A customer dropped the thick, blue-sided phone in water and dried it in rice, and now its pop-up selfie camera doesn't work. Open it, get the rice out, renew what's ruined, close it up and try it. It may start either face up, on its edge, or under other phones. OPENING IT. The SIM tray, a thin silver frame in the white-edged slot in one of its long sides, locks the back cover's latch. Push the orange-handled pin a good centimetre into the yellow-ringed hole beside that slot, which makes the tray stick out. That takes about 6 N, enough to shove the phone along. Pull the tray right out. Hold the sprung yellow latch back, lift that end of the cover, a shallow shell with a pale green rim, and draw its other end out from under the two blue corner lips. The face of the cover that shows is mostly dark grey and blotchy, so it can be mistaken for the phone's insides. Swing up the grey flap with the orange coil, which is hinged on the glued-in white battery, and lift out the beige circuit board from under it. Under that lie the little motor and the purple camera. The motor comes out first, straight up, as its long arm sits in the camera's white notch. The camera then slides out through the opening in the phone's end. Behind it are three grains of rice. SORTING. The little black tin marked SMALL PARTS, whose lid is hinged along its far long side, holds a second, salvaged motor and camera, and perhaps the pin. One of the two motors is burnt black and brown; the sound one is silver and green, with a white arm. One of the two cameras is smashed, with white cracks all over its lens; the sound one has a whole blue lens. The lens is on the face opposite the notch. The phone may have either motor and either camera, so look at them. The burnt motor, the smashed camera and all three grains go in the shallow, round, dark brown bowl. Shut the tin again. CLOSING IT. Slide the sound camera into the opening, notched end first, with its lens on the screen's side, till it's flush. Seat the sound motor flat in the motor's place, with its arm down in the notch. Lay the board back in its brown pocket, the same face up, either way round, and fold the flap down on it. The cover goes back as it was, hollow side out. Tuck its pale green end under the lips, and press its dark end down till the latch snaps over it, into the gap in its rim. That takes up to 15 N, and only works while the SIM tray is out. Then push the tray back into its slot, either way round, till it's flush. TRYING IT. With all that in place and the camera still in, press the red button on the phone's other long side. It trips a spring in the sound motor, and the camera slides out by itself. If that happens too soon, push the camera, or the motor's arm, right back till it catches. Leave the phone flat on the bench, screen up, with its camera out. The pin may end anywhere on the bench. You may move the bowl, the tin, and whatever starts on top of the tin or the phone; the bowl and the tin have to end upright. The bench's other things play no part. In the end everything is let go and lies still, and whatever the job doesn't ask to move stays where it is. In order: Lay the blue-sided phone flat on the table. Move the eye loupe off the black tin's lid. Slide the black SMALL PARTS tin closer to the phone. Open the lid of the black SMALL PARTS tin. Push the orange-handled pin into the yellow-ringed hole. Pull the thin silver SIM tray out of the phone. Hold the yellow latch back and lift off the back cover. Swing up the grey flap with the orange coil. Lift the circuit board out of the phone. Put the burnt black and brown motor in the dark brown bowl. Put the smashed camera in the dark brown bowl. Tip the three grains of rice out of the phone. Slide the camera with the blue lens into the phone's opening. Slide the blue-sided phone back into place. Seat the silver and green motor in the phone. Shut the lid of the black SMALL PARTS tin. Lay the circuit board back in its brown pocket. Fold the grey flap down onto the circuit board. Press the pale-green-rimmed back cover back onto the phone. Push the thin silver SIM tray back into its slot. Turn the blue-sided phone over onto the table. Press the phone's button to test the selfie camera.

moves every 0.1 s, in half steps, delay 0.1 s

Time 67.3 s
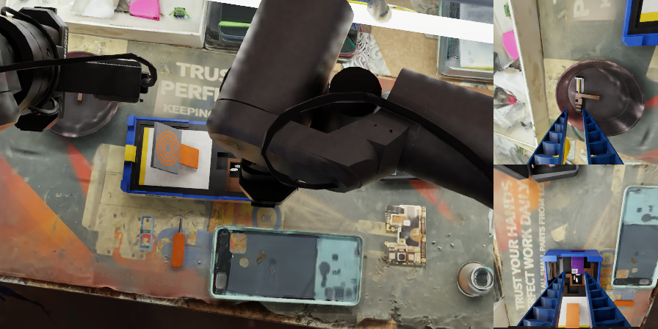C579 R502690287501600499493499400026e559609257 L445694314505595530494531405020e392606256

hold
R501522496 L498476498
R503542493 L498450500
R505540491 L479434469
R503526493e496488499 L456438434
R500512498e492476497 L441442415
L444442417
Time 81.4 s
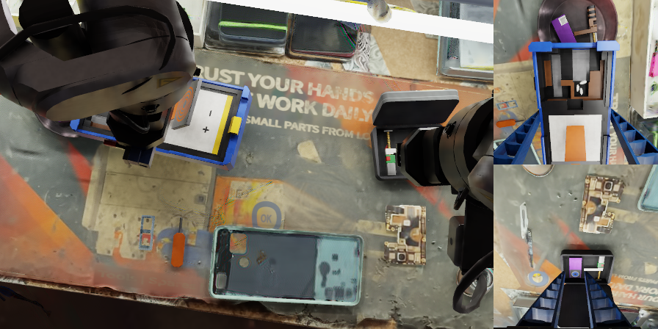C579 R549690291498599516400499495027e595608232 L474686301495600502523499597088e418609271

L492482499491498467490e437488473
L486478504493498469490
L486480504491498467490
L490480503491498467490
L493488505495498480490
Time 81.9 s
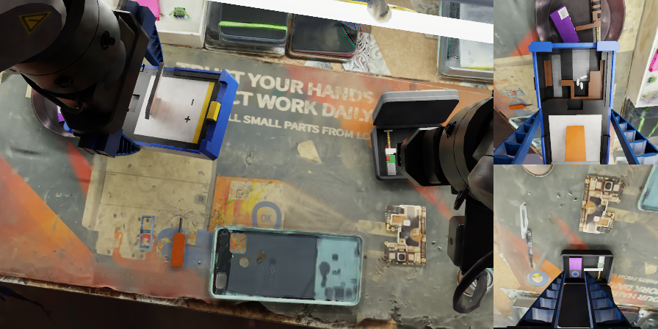C579 R549690291498599516400499495027e595608232 L471681301524597494523500597088e403609265

L498496502499498494490
hold
hold
hold
hold
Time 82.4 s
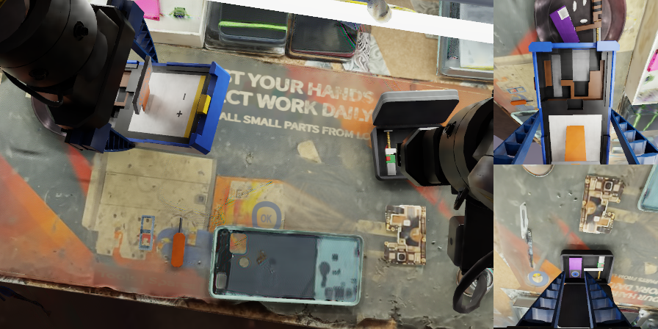C579 R549690291498599516400499495027e595608232 L471680301529595493522500597088e400609264

hold
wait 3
R500520500 L506508497505496521490
R498540500502502500500 L514514496508492543490
R499542494 L526514484500476542490
R499530492 L524514482495452535490
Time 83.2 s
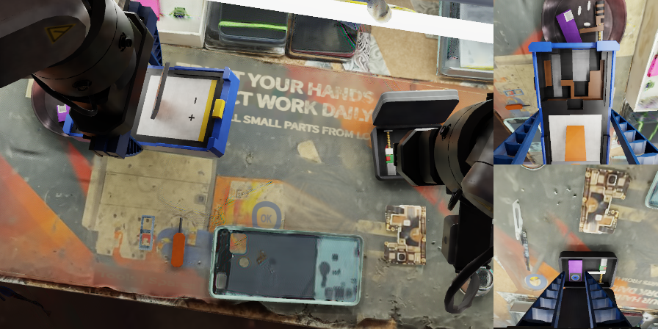C579 R549694292498598517400499496027e595609232 L473682300512599496514502599088e408607267

R499514496 L517516479492430527490
R499506496 L521514477491416523490e564478507
R500504498500500500481 L519514475493412523490e565478505
R500504498500500500481 L521514477496412525490
R500502498500500500490 L519514481497410519490
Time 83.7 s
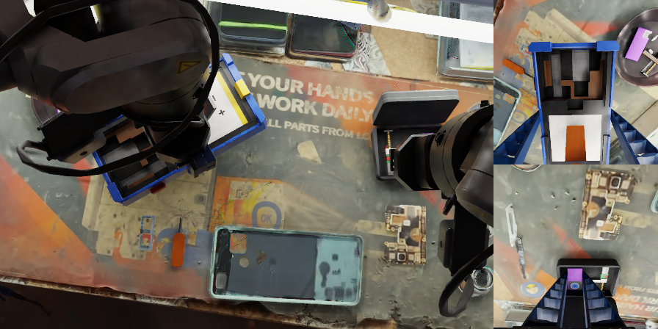C579 R549697291499599517400499496019e595610233 L478686294493599490444505583088e425603270

R500502498500502500490 L516512484500410516490
R500488498500500500490 L513506494501408508490
R500476498 L514502498502408502490
R502466502 L508500503502406500490
R501462506 L508500501500408500490
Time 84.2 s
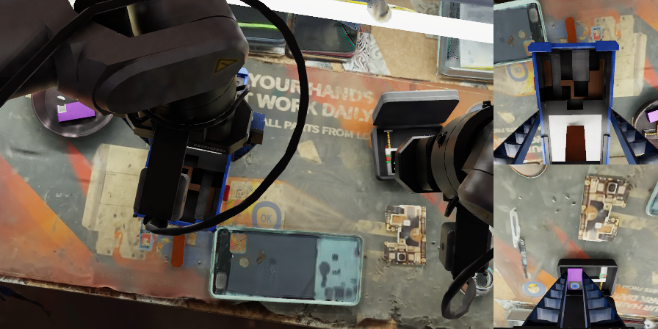C579 R549695290498599516400499496019e596610232 L483688291498599484400500510088e430601270

R501474506 L507502503498408500490e476510501
R501486506 L506504501498408502490e472514504
R501494504 L508506499500408500490
R501494504 L508506501502408502490
R501494504e496486501 L501506504500408502490
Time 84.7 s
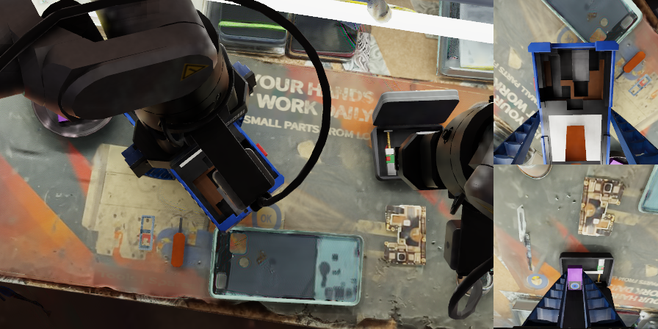C579 R549691290498599516400499495019e596608232 L486689291511599487430499429088e425601270

R501494504e494484499 L500506502500410500490e469508498
R503496504 L498506502500408498490e462518499
L504508499499408494490
L502526500499450496490
L498544500500490500490e494530511
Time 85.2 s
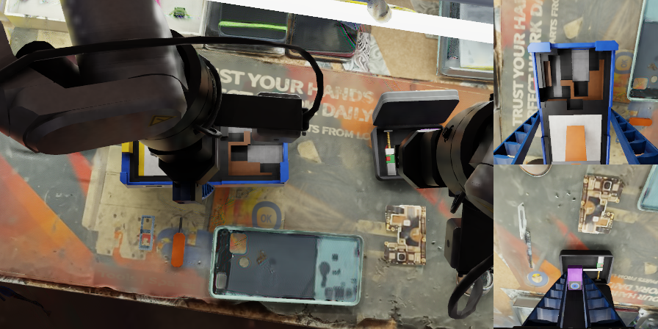C579 R549690291499599517400499495019e595606231 L488691292519598500504499400088e419601268

L496536499e494532511
L499518494
L500504498500500500514
hold
L498502500500500500510
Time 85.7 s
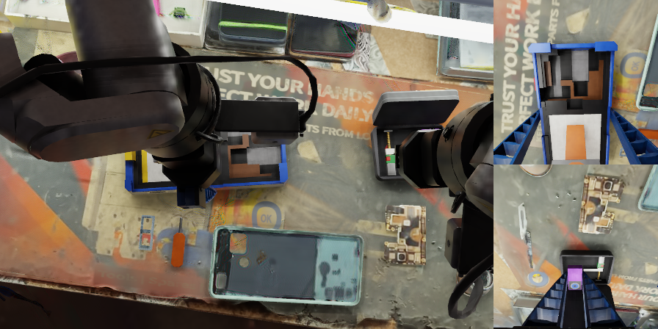C579 R549691291499599517400499496019e595606231 L488696291519598500507499400095e419604270

hold
L498466498
L498430498
Re496490501 L503446504
Re496490501 L501482506e496502501
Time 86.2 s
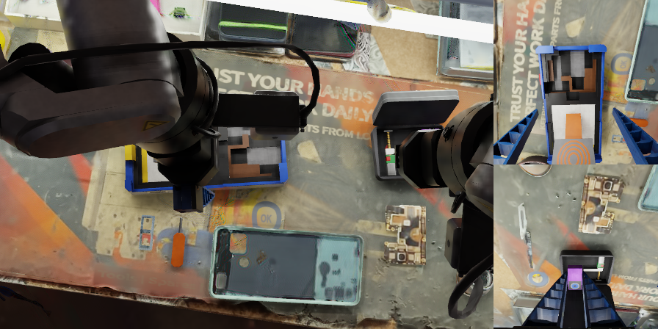C579 R549691291498599517400499496019e595606231 L487689291519598500507499400100e418602268

Le496510503
hold
hold
hold
hold
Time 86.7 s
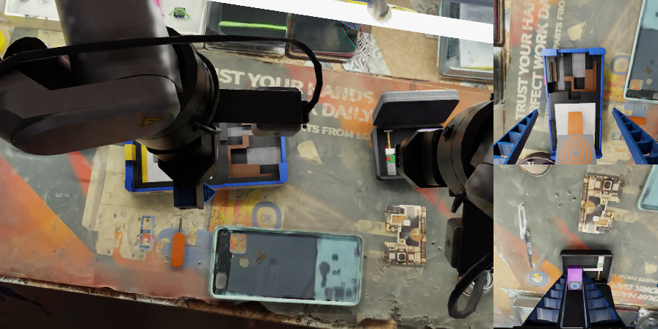C579 R549690291499599517400499496019e595605231 L488687291520598500507499400100e417602268

hold
hold
hold
R458468502505502521490 L492468501504532475491
R417436502512502545490 L486440502509562450491
R444450504510500531490 L487454506505538463495
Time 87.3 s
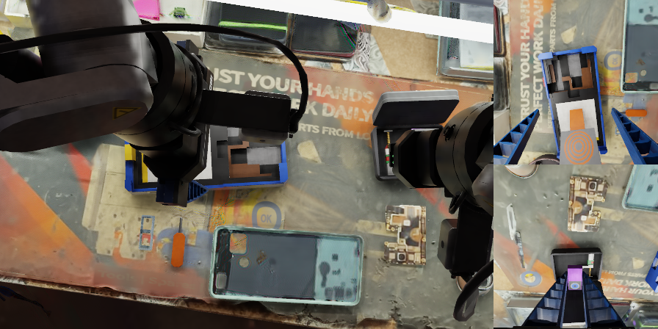C579 R543687291488597519401489496019e596605230 L486683292530595498489501401095e411603266

R448452501508500529490 L488454504512538460490
R419436500510500543490 L490438501521554449490
R446452502510500529490 L483454507515534462494
R447454499508500529490e516516482 L487454508519530461489e447538467
R459468498505500521490e511516490 L495464505518524469490e460532475
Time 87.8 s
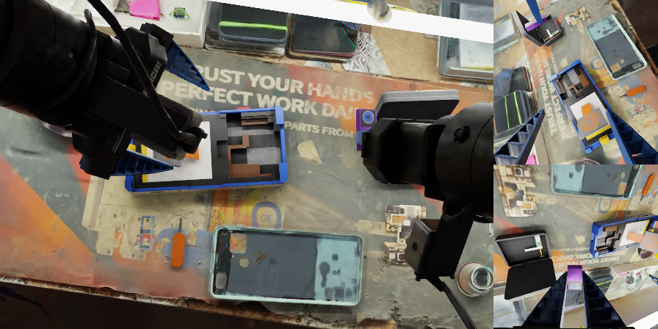C579 R527673292460587528409460494019e600604223 L483671292561579491456524414081e391610257

R445454498506500529490 L485460508519524463494
R461470497503500522490 L494466501518524469500
R447454499506500529490 L483458510527520462490
R462468499503500524490 L492464503524518468490
R445454498506500529490 L483460509527518462494
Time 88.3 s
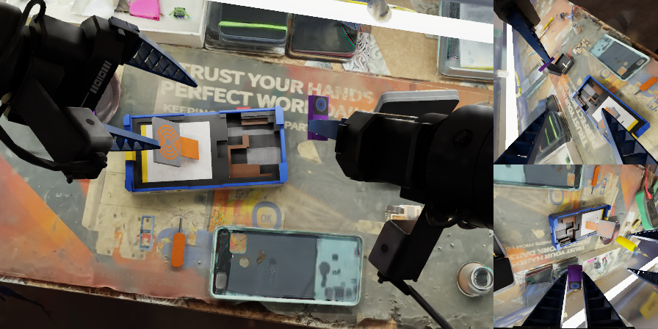C579 R514662292441574532421440491019e602607220 L480661293580559489450555433067e383617251

R461470497503500522490 L493466505524518468500
R445456496504498530490 L481458511532514459489
R421434499506498544490 L481434507554522438490
R405420498507496551490 L471428510562514428485e475576469
R404424496505494552490e497554533 L471428510566508426489e486598476
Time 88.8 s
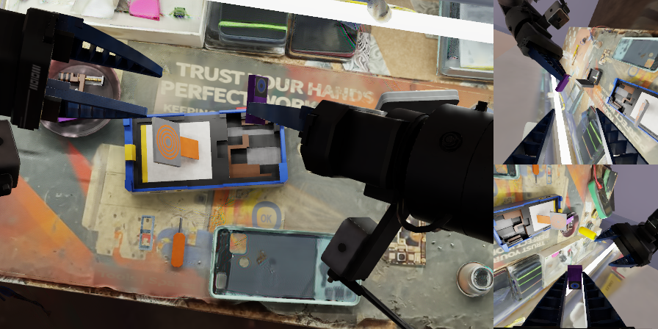C579 R498647292420550535443419487019e602610221 L477647295596525488473591469052e378625246

R406426495506494554490e490568544 L469430510566498428484
R406424493506494554490 L471428510566490428489
R445458494500496530490 L480458505536492458494
R481490493499496508490 L492488503506498487500
L498496500e504510499
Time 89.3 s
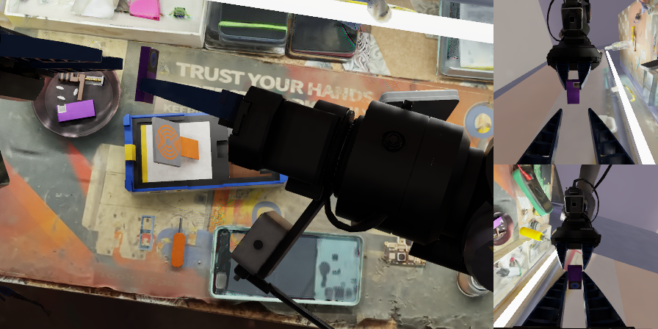C579 R478631291407516533477405481019e600621230 L471633297597479491522596517035e377646241

hold
hold
hold
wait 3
L522494499502498500500
L542490498
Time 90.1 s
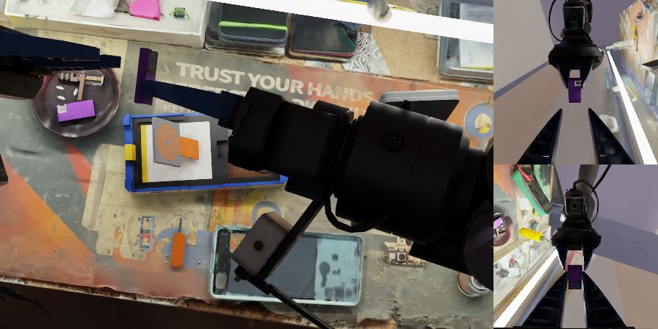C579 R478631291407516532477405481019e600622230 L472633297597479491523596517035e378647242

L544488496
L538490497
L522494499500500500474
L508498499500500500475
L502502500500500500486
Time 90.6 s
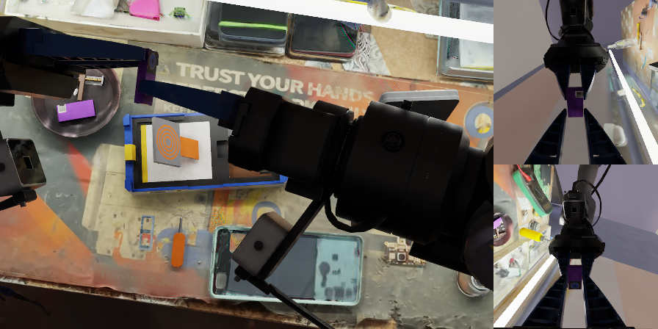C579 R478631291407516532477405481019e600622230 L480630296597478491523596518021e379648244

L502502500500500500491
L502500500500500500491
L502500500500500500491
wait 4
R500500500500500500514
hold
R500500500500500500512
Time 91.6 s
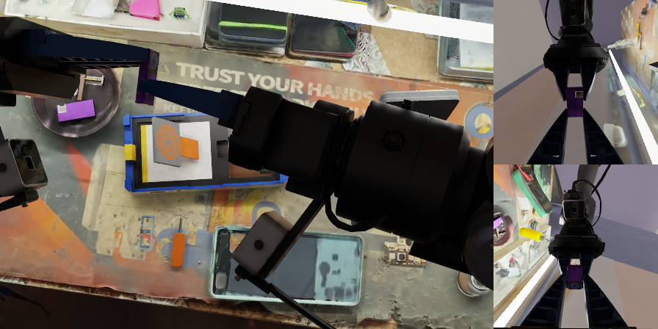C579 R478631291407516532477404481026e600622230 L480631296597478491523596518019e379648244

hold
R517496493
R533494487
R543494488
R543494488
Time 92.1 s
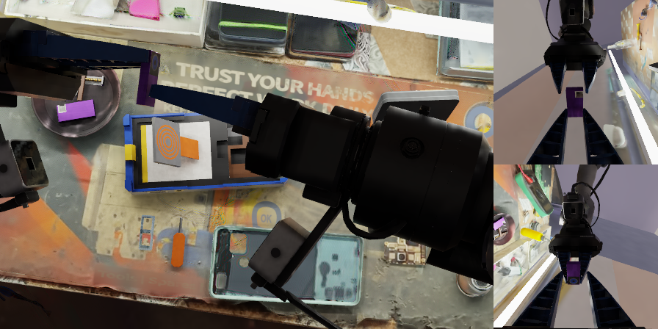C579 R482630289406516532477405480033e602622226 L480631296597478491523596518020e380647244

R572530492497506476500 L526536498522498525490
R598568496493510451500 L554574496542498553490
R611578498493512440500 L566582493552504563490
R609574498495512438500 L566580493552510563490
R609572498495510438500 L567580490551516561490e543452559
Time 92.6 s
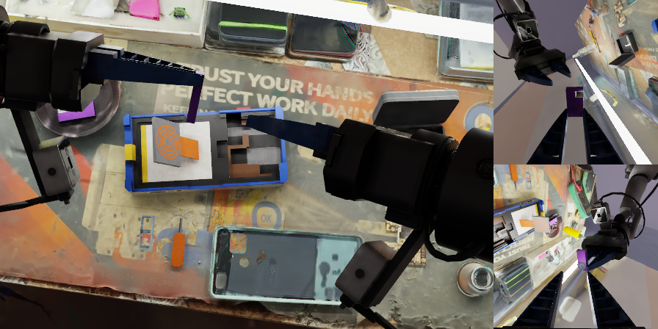C579 R503644287419547535446417488033e606614214 L490646296598517490489588546019e382638250

R607570499493508440500e501488490 L567580490549522562490e560458566
R609570498491508441500e499502506 L569578488547528562490
R605572497489508441500 L567578488545532562490
R604572495487506441500 L565582489541536563490
R602570493487504441500 L563584491539538563490
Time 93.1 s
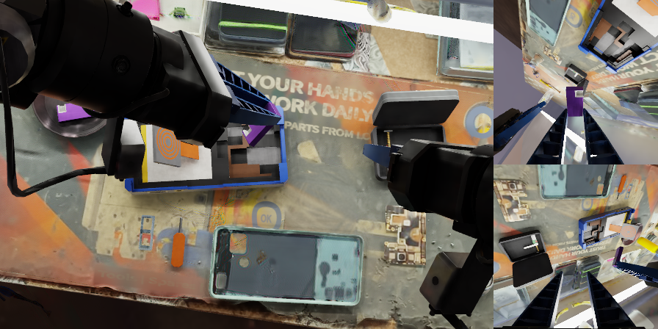C579 R532665286460585534409459499033e606610213 L506668295569571491464545581020e401627266

R602572493486504441500 L561586489533542562490e661476550
R602574493486504443500 L559588489529542562490e678482531
R558542496491502467500 L557592490525544563490
R514512498497500492500 L551594491523544563490
L519558493511524537490
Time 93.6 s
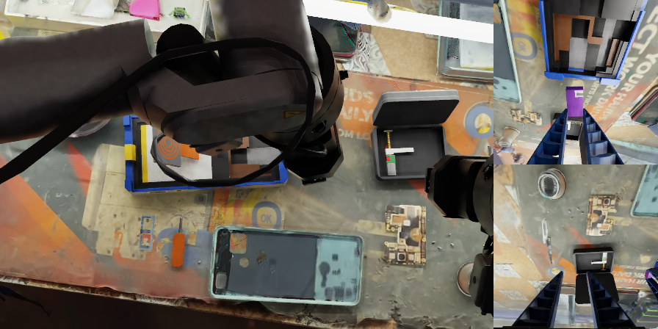C579 R554680284500597525400499503033e603612221 L520691293517598498486504599020e441621275

L491522495503506510490
Re498484498 L480506505e486478502
Re498484498 L494506499e498480498
R502498502
hold
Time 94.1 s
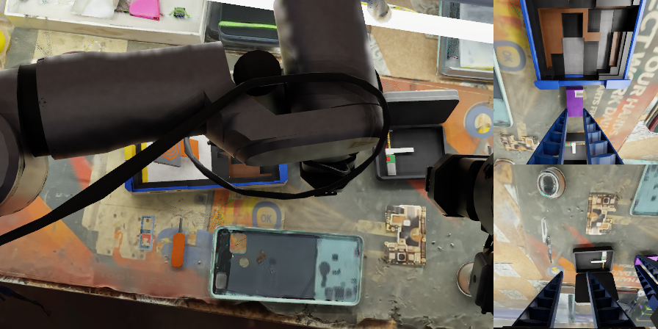C579 R554679284500597525400499503033e603611221 L521696293508600501492500600020e452619273

hold
hold
hold
hold
hold
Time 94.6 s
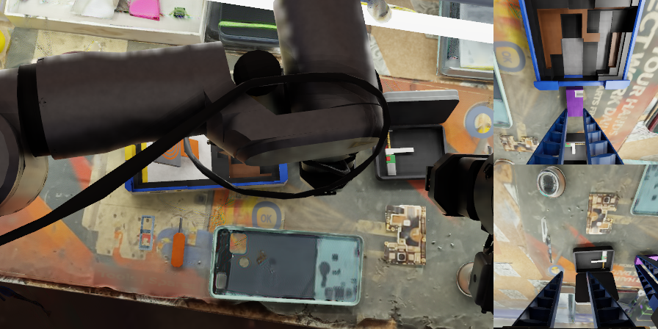C579 R554680284500597525400499503033e603610221 L520696293507600501492500600020e452619273

hold
L494502499
L488502498
L483502496
L483502496e488476500
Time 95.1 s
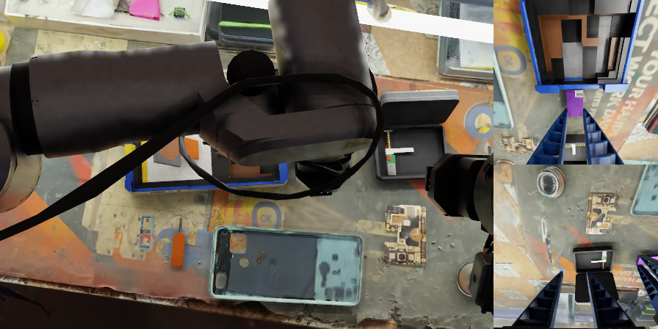C579 R554680284499597525400499503033e603610221 L519696292508600501493500600020e450618273

L477502497e484472498
L472500502
L470502500
L471500498
L480502499
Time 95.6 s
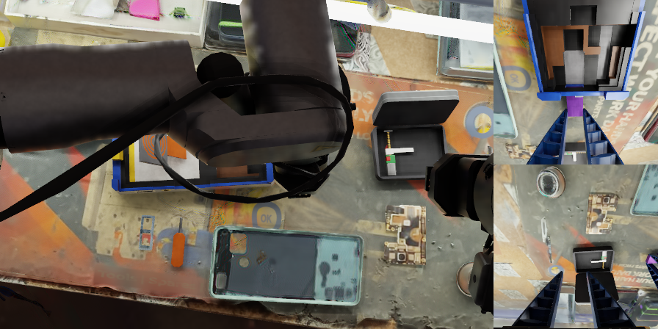C579 R554680284499597525400499503033e603610221 L513696292508600501493500600020e445615274

L492502499e498490498
Le504490497
hold
hold
hold
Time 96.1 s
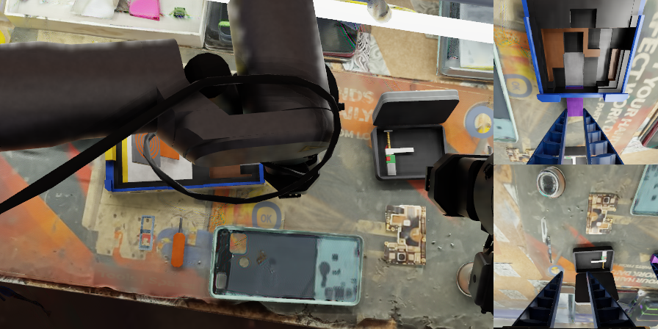C579 R554680284499597525400499503033e603610221 L512697292507600501492500600020e444613273

L506500499
L514500500500502500490
L524498501
L529496502
L512496500
L494498499e499482496
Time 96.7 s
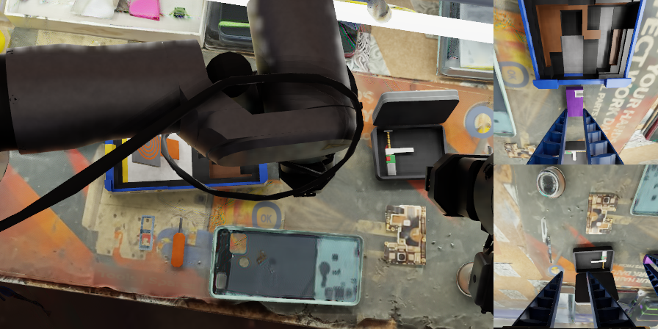C579 R554680284499597525400499503033e603610221 L516697292508600501493500600020e447614273

L492500499e497482496
L496500503
hold
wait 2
L494500499
L488502500
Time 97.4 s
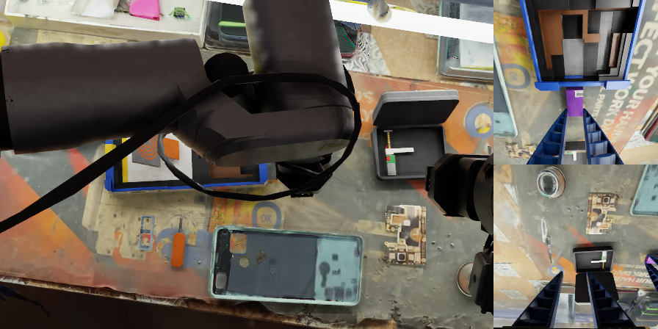C579 R554680284499597525400499503033e603610221 L515696292507600501493500600020e447611273

L484502500
L484502498
L478502499
L471502498
L468504501
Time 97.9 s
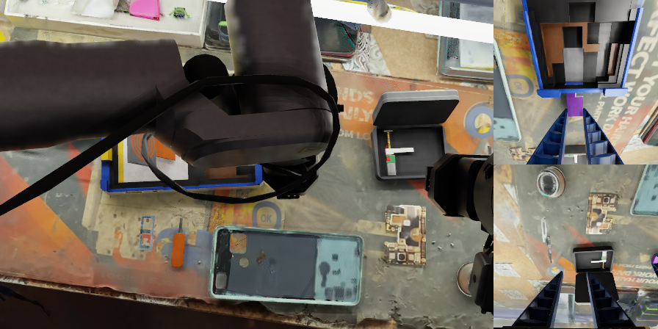C579 R554680284499597525400499503033e603610221 L511696292508600501494500600020e443610273

L469504498
L480502499
L492502499
L498502500
L498502500
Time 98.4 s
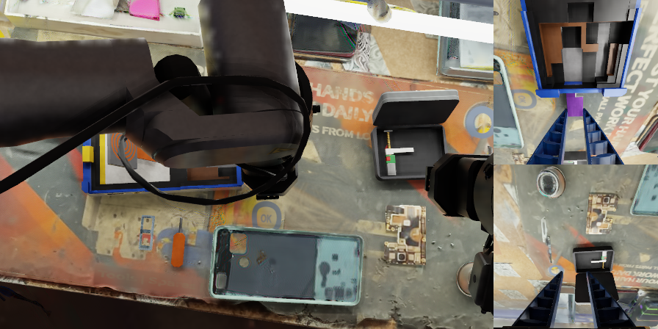C579 R554680284499597525400499503033e603610221 L506696292508600501493500600020e439610273

L498502500
L498502500
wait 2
L502502500
L506502497500502500490
L516500498
L526498500
L514496500
L498496498
L494496499
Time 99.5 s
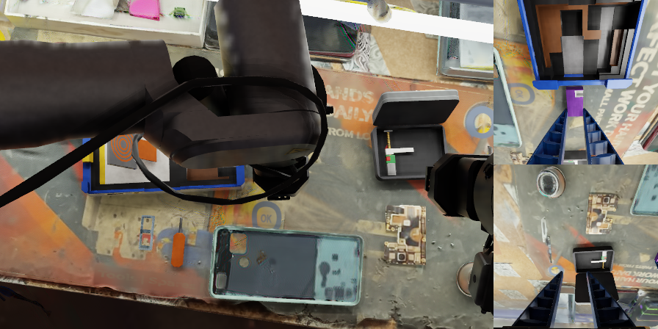C579 R554680284499597525400499503033e603610221 L509697291507600501494500600020e441611273

hold
hold
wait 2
L498500500
L492500499
L488502500
